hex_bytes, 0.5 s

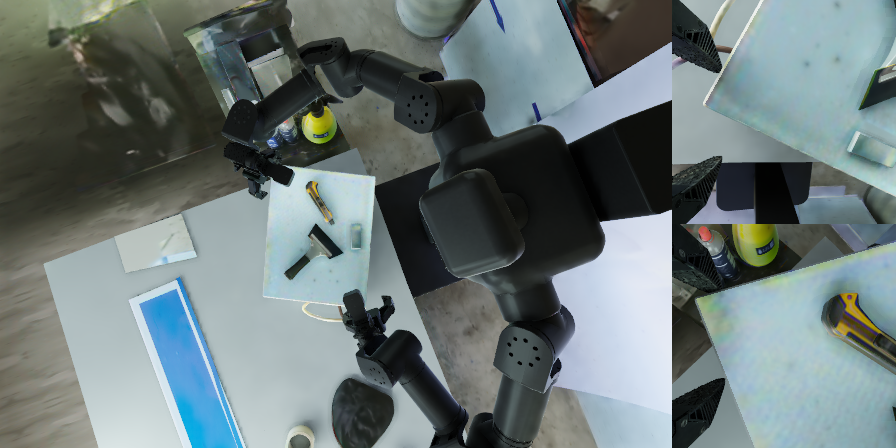R -200 1179 246, 16 99 -5, -40 2 -92, 95. L 101 1168 -140, 5 94 34, 91 -19 38, 95. Camera 1345, 0 100 9, 100 0 0

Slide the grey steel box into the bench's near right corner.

8877F97EF78480A90202583A7FB80A7A582085C02C
